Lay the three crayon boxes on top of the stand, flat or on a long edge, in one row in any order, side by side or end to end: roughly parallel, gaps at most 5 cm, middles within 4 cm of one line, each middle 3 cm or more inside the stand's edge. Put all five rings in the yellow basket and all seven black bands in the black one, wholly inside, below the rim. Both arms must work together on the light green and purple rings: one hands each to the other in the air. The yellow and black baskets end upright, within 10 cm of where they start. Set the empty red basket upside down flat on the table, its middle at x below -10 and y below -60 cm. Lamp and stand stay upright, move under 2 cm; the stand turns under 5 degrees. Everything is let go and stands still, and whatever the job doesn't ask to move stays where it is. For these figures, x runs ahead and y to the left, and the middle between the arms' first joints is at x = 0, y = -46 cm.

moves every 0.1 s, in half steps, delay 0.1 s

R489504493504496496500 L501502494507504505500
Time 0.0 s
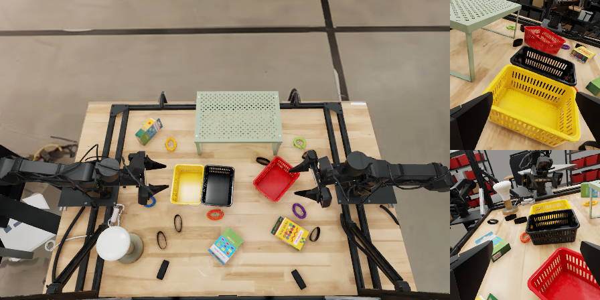C565 R552716323402517488492523597080 L448727333593533514522477405080

R478508484509492493500 L505502490511508513500
R453516466519482484500 L510502477524520524490
R433524452526474476500 L511510469535530537490
R412538434535462469500 L512512459542540544486
R401548424539452462500 L514512457544544546491
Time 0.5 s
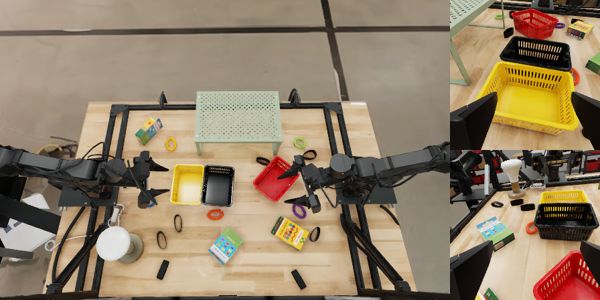C565 R541720315408533478481511598080 L450727328588548508510499400069

R395550421537446463500 L514516457542548546487
R394548419535444465500 L514516457540552545491
R401548422529444469500 L512514457538554543487
R405546424525444470500 L514514457536556543491
R425538442518454476500 L512516457534558543487
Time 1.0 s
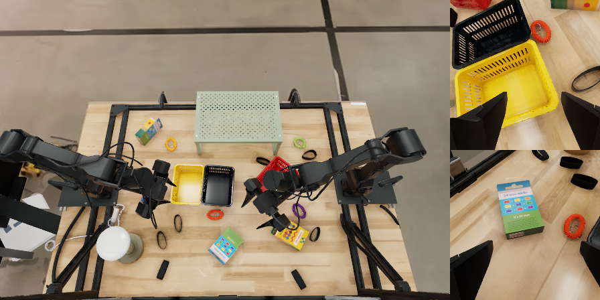C565 R515733296441568457439497579080 L453732318562579497461528412050

R442528453513464483500 L510514457530560544491
R465520471505480492500 L510514457526560542487
R480516484502492496500 L510514459524562542491
R495510490 L512514459522562540487
R498502496 L510514459520562542492
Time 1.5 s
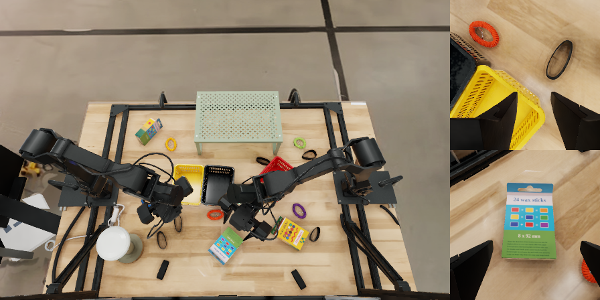C565 R505739288459577451423500564080 L456735308526597496414521453030

L509512465513552535491
L506510473508540527495
L505512484503522514500
L501514492501508506500
L500510496
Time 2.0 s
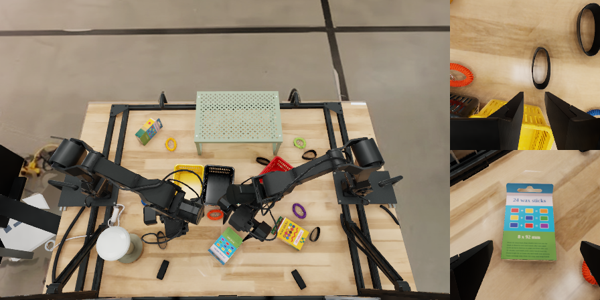C565 R505740288459577451423500564080 L458738301502600500401501486020

hold
hold
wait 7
L500510498
L500522498
L498546496502500504500
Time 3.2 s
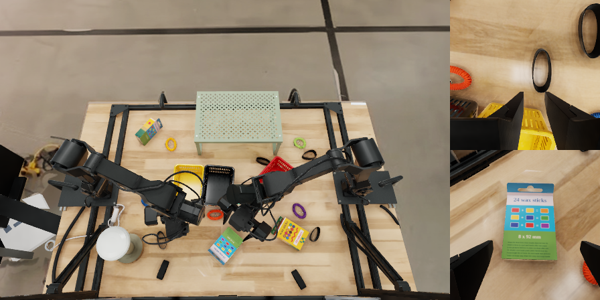C565 R505740287459577451423500564080 L458740301501600499401501487020

L497564494
L497560494
L500550496
L504532496
L500522498
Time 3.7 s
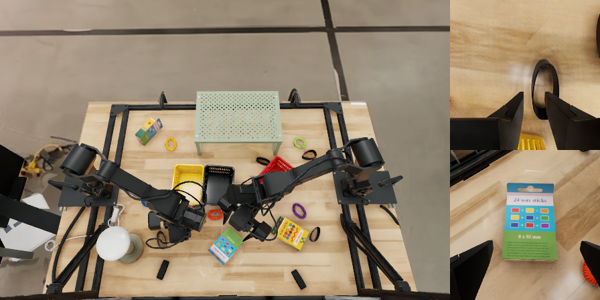C565 R505740287459577451423500564080 L458753299500600500401500487020

L500510500500498500480
L500504502500498500480
L500500500500500500492
hold
L500490502
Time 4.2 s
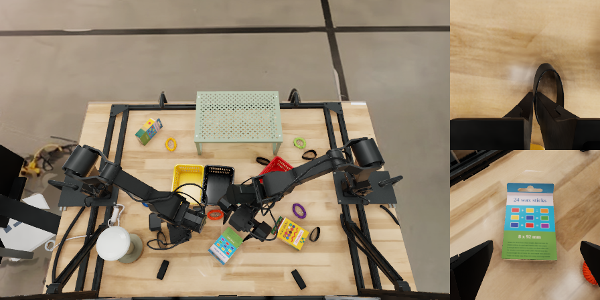C565 R505740287459577451423500564080 L458755299500600500401500486003

L500480502
L498460504
L498444504
L500452502
L500468502
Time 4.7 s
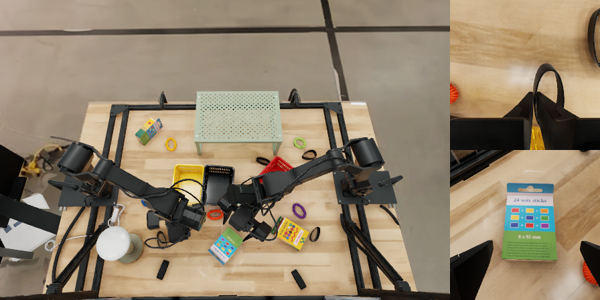C565 R505740287459577451423500564080 L458747299500600500401500486003

L500486500
L500494500
hold
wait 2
R495512492 L500484502
R490522483 L500468500500498500498
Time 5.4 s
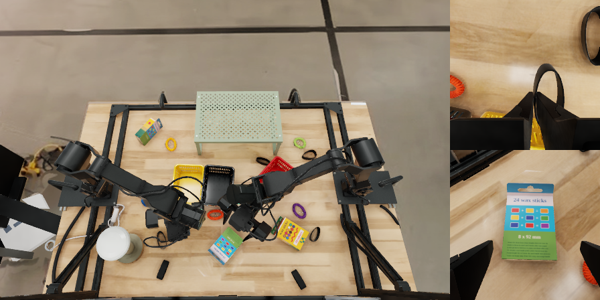C565 R505740287459577451423500564080 L458743299500600500401500486003

R483540469 L502432498497488494498
R474552460502502500500 L502406498495478488498
R475554462 L506406497486458479498
R475546470 L508424495479444472498
R482530481 L507452493473436472498
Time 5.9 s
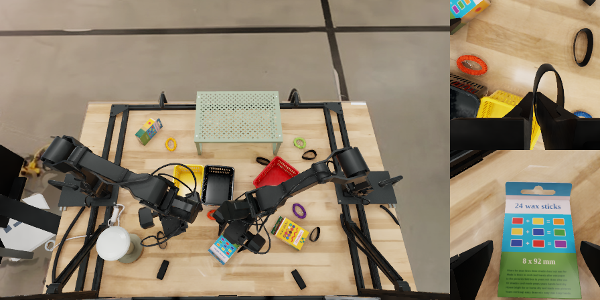C565 R500751279459578452424500564080 L459725299511599495406509466003

R487518487 L510470495471436472498
R493508495500500500460 L509484493468438475498
R498502496498500500460 L509484493463438473498
R500500500498500500460 L509484493460442477498
R500500500500500500460 L508486495460448479498
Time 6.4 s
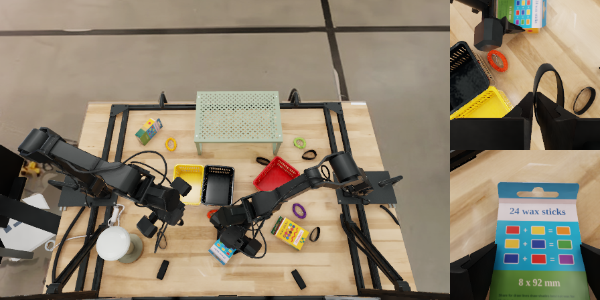C565 R498754277459578452424500565066 L461719297540590484442511420003

R500490500500500500460 L506490495471464487498
R500480500500500500460 L504494498481476492498
R500460502 L502496498492490497498
R500440500
R500446500
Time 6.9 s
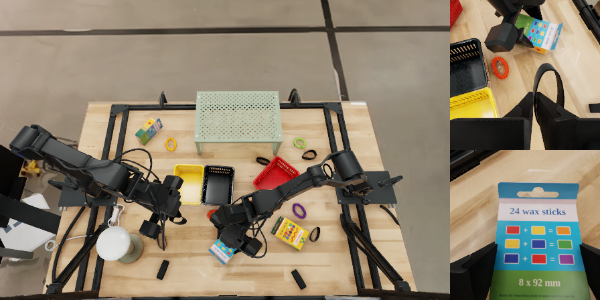C565 R498749277460578452424500565066 L462717296553582479464500407003

R498464500
R500484500
R500494498
hold
hold
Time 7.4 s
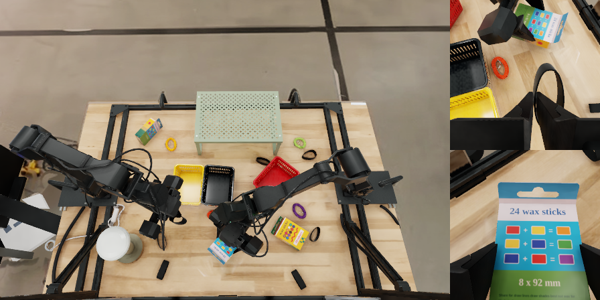C565 R498743277460578452424500565066 L462717296553582479464500407003

hold
R500480502
R500464504500502500490
R502426518500514496490
R505400534501524492490
R506396566503544484490
R508408592502560480490
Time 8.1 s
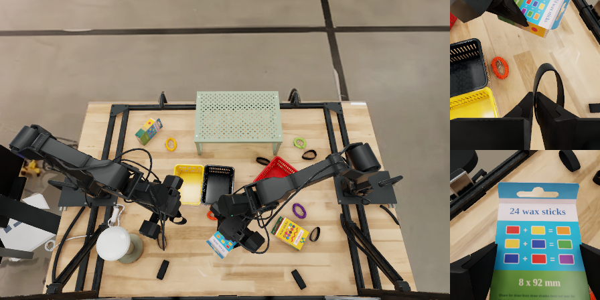C565 R498728282458580458432503573066 L462717296553582479464500407003

R507432606502572478490
R508450610502576480490
R508466610502578482490
R508476612501578484490
R506484614503578490490
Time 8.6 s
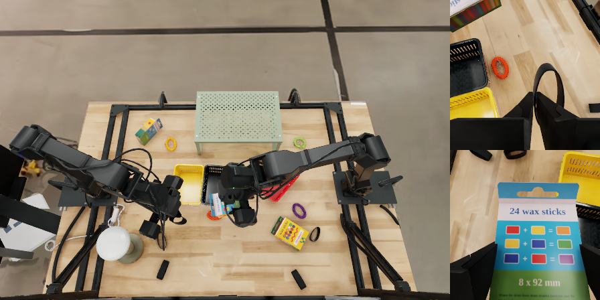C565 R501713308455589489489507599066 L462717296553582479464500407003

R508490616505578492490
R508494614505578493490
R508494612506578497490
R508492616508580501490 L509504507502498504498
R508492616508580503490 L515508513503496508498
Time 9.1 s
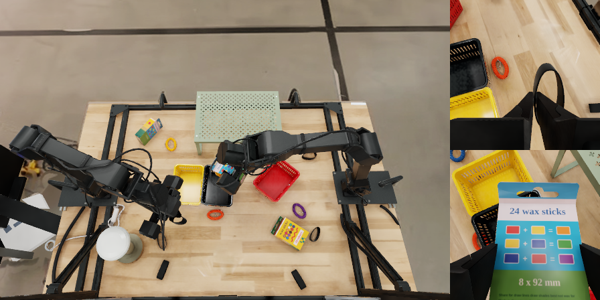C565 R503711333462591519548502588066 L462717296553582479464500407003

R510494618510578505490 L533518531508490519498
R510498618515576507490 L548524544510486527498
R511502620517576511490 L568534560513482539498
R511506620519576512490 L578540569514478547498
R509518602519564508490 L581548573510476549498
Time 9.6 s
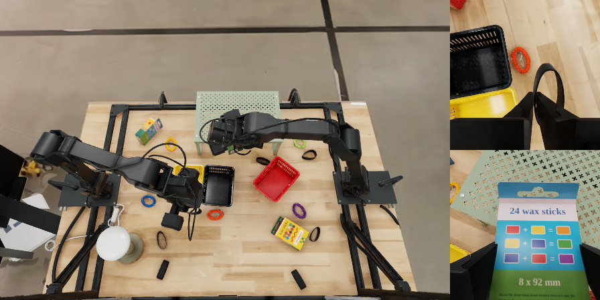C565 R506711365484584552595499532066 L474723307534594492475501403002

R508526586517552507490 L579554571508476547498
R502536548510528501490 L563574555505482538498
R500540520504512498490 L548592542505486530498
R498532504 L526600520501494516498
R500524502 L511596509501498506498
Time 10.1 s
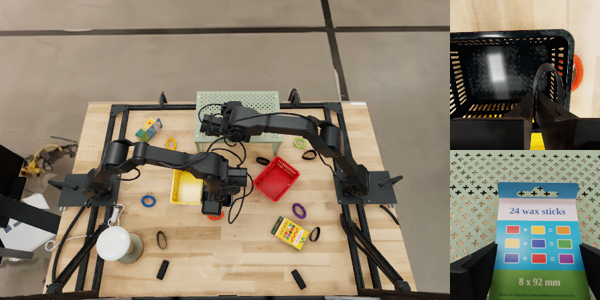C565 R507719379500578563600499501066 L489741321501600500490500400002

R502510502500500500514 L502568500
R502504500500500500514 L500544498
R500498500500500500513 L500520500
L500506500
hold
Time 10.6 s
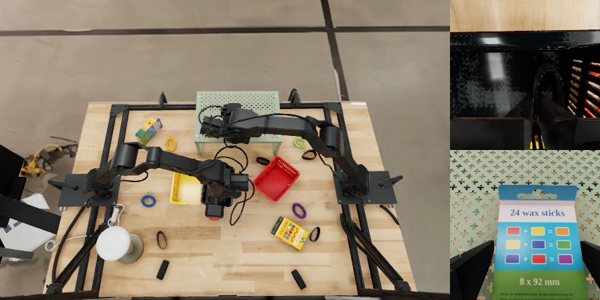C565 R507721379500578563600499501078 L490754322500600500491500400002

hold
hold
R502486496 L500500500500500500514
R501468490500500502500 L500502500500500500509
R513452487500494500500 L500484500500500500506
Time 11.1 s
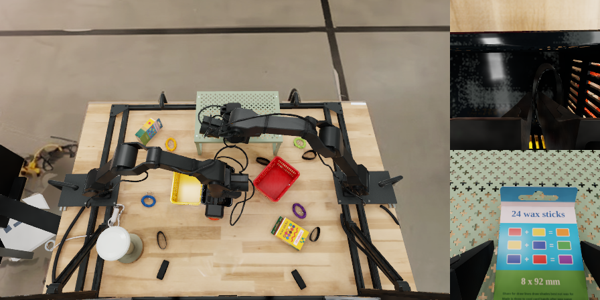C565 R507719379500578563600499501078 L490754322500600500491500400008

R527446484497488494500 L500468500
R555454481490474481492 L498436496500498500500
R580468477483460467492 L495412494
R600484475478448460486 L475420468492484503506
R608492474478442458490 L457438442484470505506
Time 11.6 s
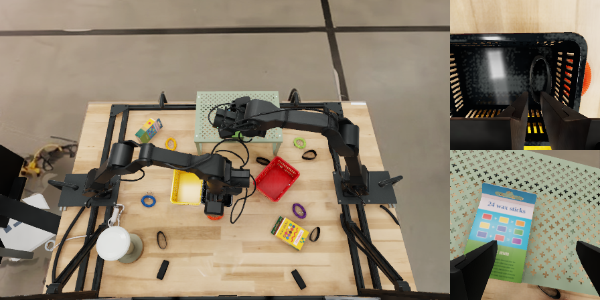C565 R520708374500583556596485523070 L489740321500600500493500400012

R612498476479438462486 L436470411479458512512
R612500476477436466490 L425488396477450516509
R612504476477432470486 L418504391478448524514
R610504476478430474490 L420512393480448528510
R612510476480428478486 L420514391485448531514
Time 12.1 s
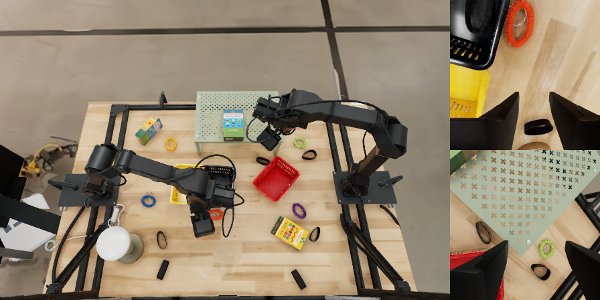C565 R548707369501593537562471573049 L472735297490598482532486406031

R612514478480428482490 L420514393487448533509
R612530478481428486486 L423516396491452535513
R610544476479428488490 L427516402495456537509
R596572477479436490488 L443512423499466530509
R583592483479442492493 L457510444500474522505
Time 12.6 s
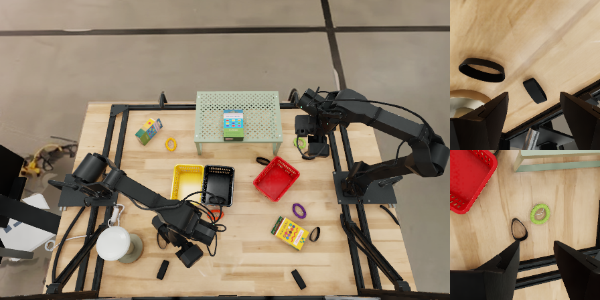C565 R573712364497598519509481598030 L455738274475592469568493427049

R555606487479462492494 L477510470499488512500
R532608493481478490500 L489512485498496504500
R512580497487492491500 L497508494
R504552500492496495500 L496504498
R500522500
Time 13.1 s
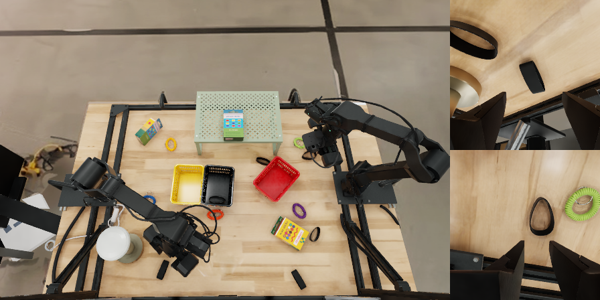C565 R586737361501600501479500598022 L449741266470589466576500435054

R500508500
hold
hold
R498510500 L500484500502498502500
R496522500 L500470500
R494544503 L495442492516490499500
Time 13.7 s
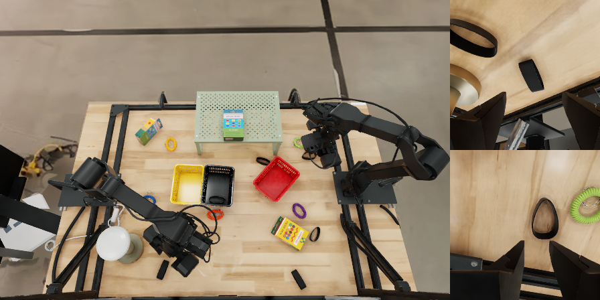C565 R586740361502600499479501598022 L449739266470589466576501436054

R492562503 L493422487528484496500
R492558501 L488426477541470488500
R492546501 L486444473551458483500
R496530500 L483462467548450474500
R498522500 L485470467543450468500
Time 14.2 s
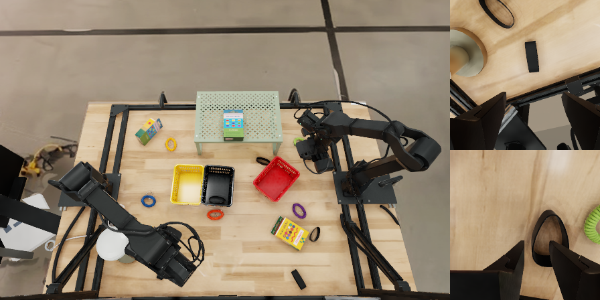C565 R584752361502600499478501598022 L447723260483598489590510457054

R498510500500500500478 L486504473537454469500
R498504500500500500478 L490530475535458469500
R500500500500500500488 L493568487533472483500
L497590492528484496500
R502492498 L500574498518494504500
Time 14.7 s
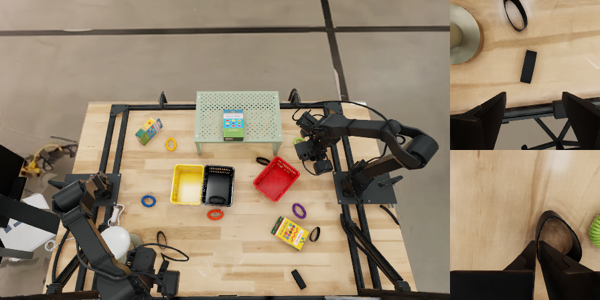C565 R584754361502600499478501598003 L444728254506598518599496490054

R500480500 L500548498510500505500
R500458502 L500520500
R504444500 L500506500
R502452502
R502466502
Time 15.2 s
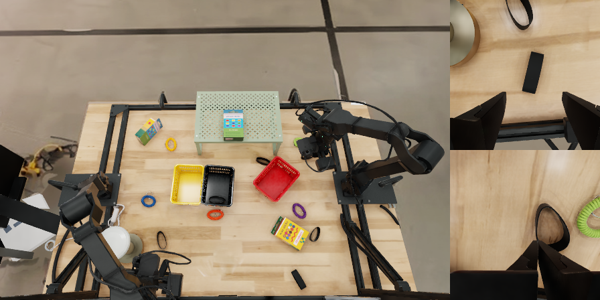C565 R584746361502600499479501598000 L444739254502597526600500491054

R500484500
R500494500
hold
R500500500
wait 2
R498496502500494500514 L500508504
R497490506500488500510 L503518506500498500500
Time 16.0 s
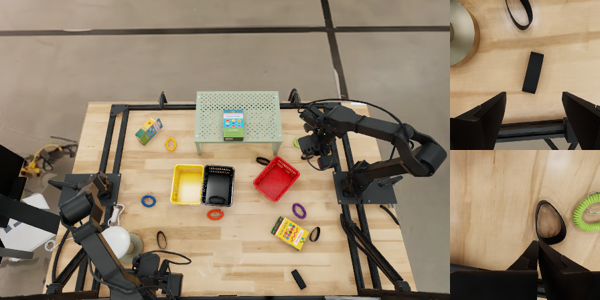C565 R584743361502600499478501598001 L444739254502596526600500491054

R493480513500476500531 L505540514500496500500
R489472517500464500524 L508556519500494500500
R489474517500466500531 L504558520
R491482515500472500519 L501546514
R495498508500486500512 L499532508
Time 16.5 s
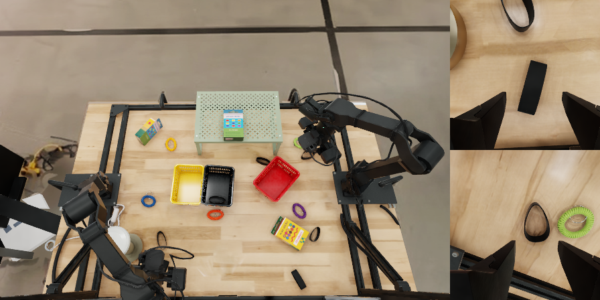C565 R582738364502600499456501590043 L445750258501597526600500494054

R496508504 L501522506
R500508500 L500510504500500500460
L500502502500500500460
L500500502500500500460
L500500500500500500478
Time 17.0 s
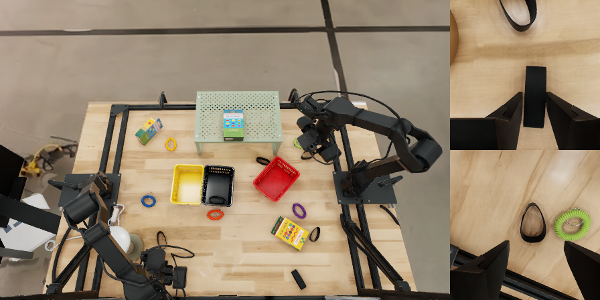C565 R581738365502600499453502588050 L445754259501597526600500494016

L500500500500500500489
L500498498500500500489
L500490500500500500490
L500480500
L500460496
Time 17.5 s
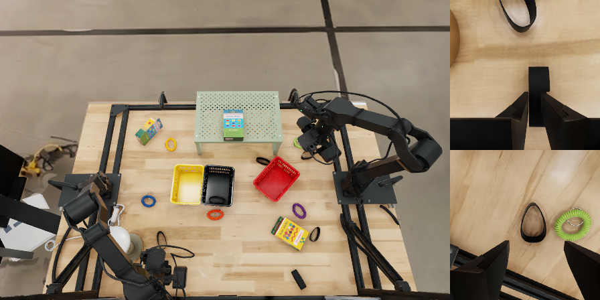C565 R582739365502600499453502588050 L445752259501597526600500494011

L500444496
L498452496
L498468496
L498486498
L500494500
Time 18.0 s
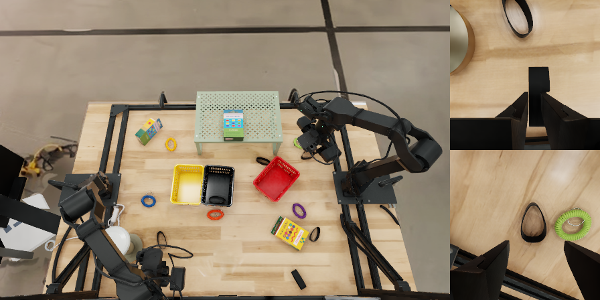C565 R582739365502600499453502588050 L445743258501597526600500494011

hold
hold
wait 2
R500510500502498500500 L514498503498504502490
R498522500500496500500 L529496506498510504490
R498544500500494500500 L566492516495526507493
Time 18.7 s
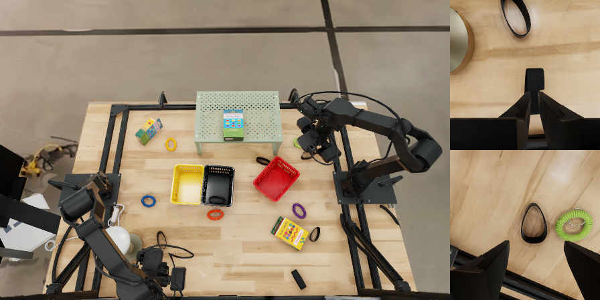C565 R582740365502600499452502588050 L446742258501597525600501492004

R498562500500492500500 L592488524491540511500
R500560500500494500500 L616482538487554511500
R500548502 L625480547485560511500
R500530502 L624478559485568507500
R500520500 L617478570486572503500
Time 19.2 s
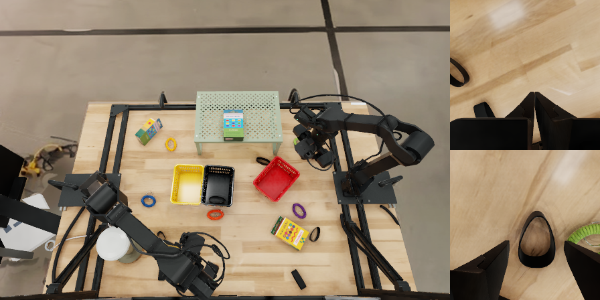C565 R581752365502600499449502586050 L472738267500599515588507453000

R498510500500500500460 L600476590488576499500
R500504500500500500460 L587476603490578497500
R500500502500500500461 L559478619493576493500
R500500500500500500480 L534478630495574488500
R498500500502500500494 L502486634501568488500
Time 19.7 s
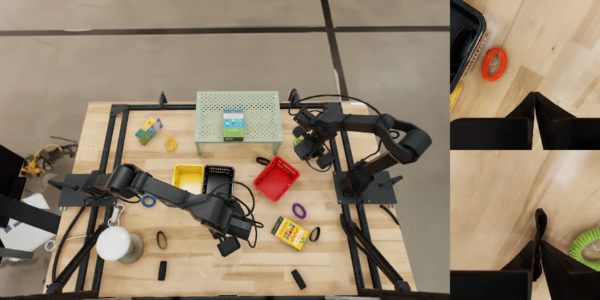C565 R582754365502600499449502586006 L493733293507600503542500409000

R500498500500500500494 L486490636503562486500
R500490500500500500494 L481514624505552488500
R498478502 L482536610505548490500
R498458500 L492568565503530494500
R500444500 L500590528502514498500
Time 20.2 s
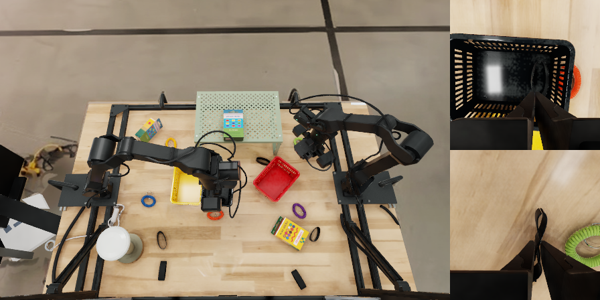C565 R581751365502600499449501586006 L490736324516599499495500400000

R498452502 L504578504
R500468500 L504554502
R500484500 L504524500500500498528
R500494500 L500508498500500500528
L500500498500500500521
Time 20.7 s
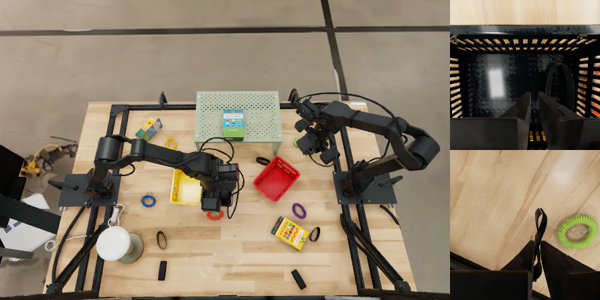C565 R581743365502600499449502586006 L490750325517598498492500400015

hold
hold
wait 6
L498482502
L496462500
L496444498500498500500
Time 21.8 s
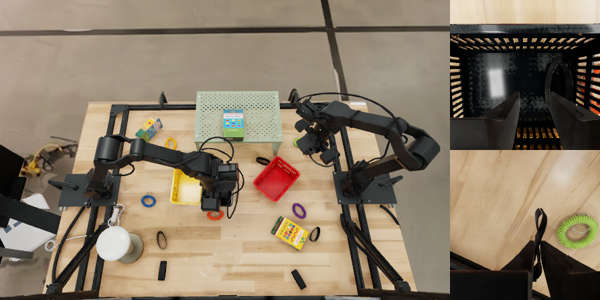C565 R581743365502600499448502586006 L490748325517599498492500400027

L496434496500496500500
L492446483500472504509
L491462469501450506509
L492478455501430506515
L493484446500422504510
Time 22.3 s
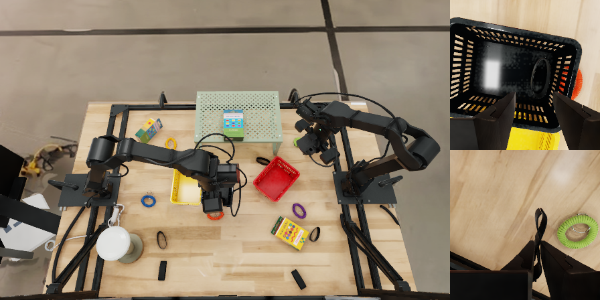C565 R581743365502600499448502586006 L488735321515599502516500401038

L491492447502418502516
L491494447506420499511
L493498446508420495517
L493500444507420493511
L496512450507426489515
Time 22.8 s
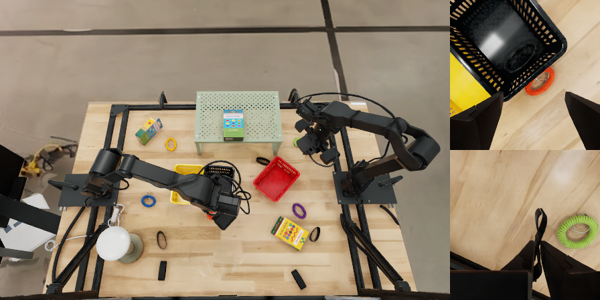C565 R581743365502600499448502586006 L487733307509598516575504434062

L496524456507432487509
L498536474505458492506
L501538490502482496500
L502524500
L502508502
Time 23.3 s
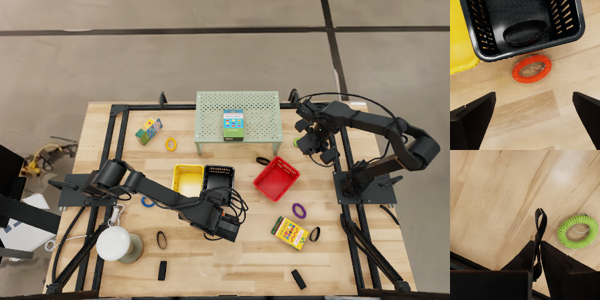C565 R581743365502600499448502586006 L486740299508597524595500468074

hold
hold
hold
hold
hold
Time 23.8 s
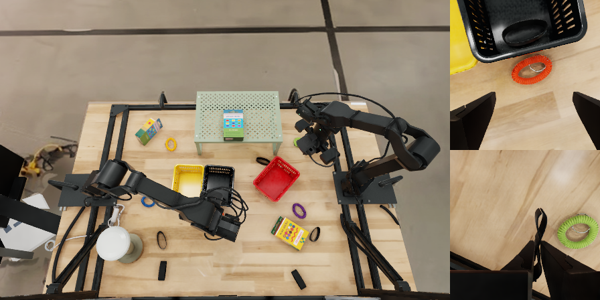C565 R581743365502600499448502586006 L486741300508597524595500469074

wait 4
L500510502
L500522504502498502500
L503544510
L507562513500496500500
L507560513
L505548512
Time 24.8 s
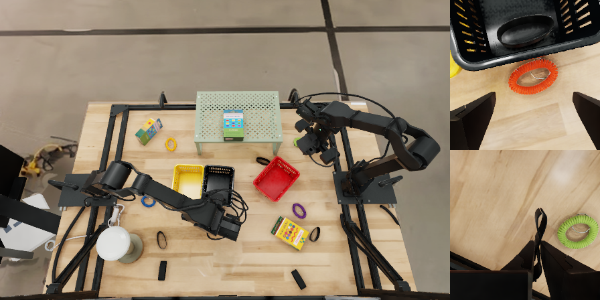C565 R581743365502600499448502586006 L487750302508596525596500471074

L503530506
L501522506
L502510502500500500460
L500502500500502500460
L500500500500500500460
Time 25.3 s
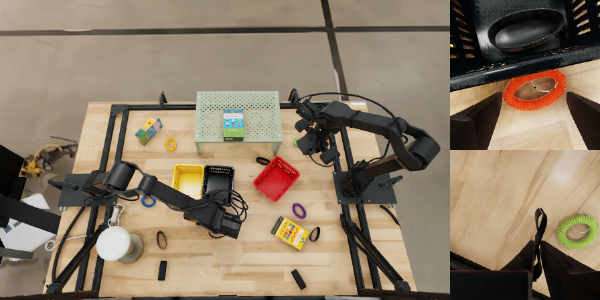C565 R581743365502600499448502586006 L488756303507596525596500471052

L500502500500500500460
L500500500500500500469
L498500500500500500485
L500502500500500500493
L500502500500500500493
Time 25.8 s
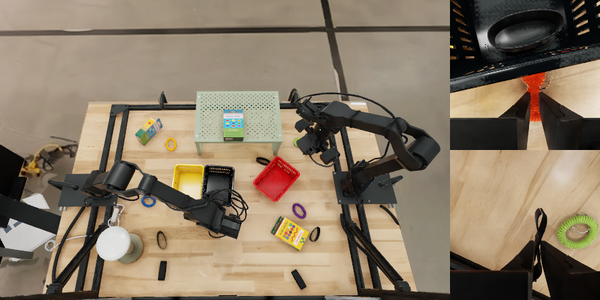C565 R581743365502600499448502586006 L488756303508596525596500471007

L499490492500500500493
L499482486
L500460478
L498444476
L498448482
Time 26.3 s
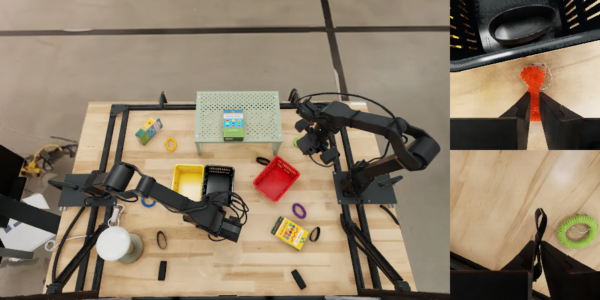C565 R581743365502600499448502586006 L488751300508596525595500470007

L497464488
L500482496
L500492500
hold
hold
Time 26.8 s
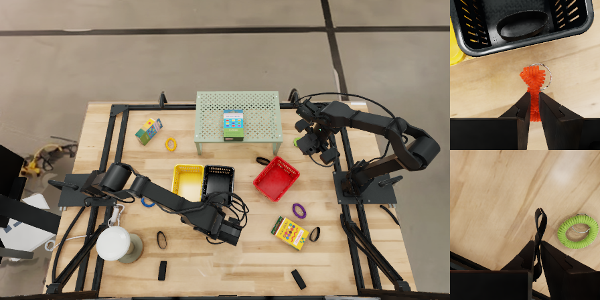C565 R581743365502600499448502586006 L487745298507596526595501470007

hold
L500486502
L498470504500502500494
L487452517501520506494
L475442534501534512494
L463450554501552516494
